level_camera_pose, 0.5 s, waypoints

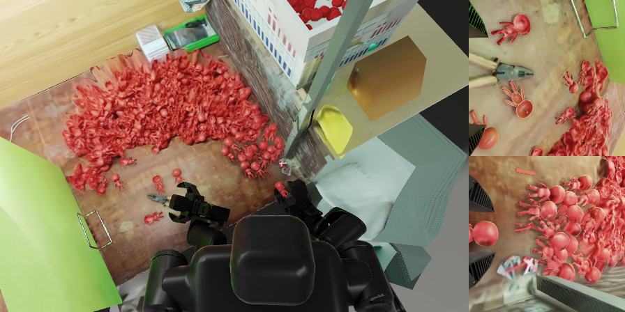R 171 1156 244, -32 72 62, 89 0 46, 47. L -242 1157 203, -72 63 29, 27 -14 95, 94. Camera 1220, -1 95 31, 100 1 0
R543789311468572562589500546047 L439789301428563529527486595094

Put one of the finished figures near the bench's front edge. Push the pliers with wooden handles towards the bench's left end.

R543793312468572562589500546045 L438794300428564527528491596067
